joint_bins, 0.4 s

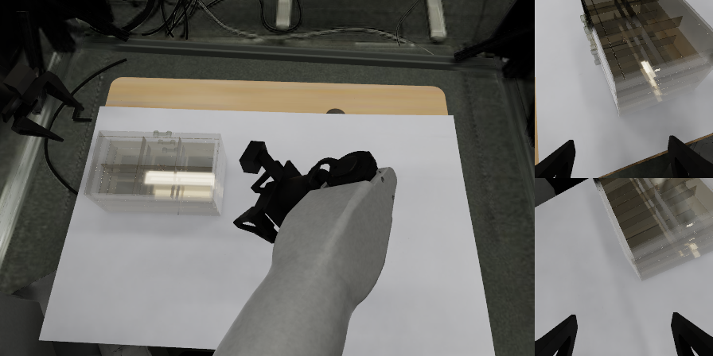R joints -65 -29 87 59 -29 6 92, 580 -71 125, -59 45 -67, 76 59 -28, 73. L joints 25 87 -77 -121 51 -4 2, 364 261 109, 51 -62 -59, -78 -63 -1, 72. Camera 508 -273 726, 19 35 -92, 86 -50 -2

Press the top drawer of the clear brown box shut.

128 129 128 127 128 129 129 204 130 115 129 130 127 138 123 202
